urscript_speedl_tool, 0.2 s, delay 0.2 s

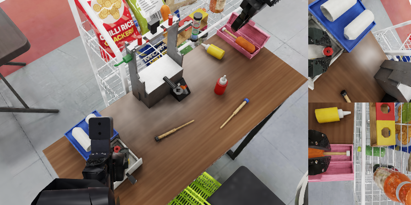R 292 699 700, -15 97 17, 75 0 66, 14. L -113 724 250, 1 82 57, 100 0 -2, 21. Camera 774, -1 87 49, 100 1 0

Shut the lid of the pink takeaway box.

speedl(in_tool([0.015, 0.119, -0.051, 0.01, 0.27, 0.02]), a=5) # right
rq_move(213) # right
speedl(in_tool([0.150, 0.076, -0.175, 0.10, -0.01, -0.15]), a=5) # left
rq_move(255) # left
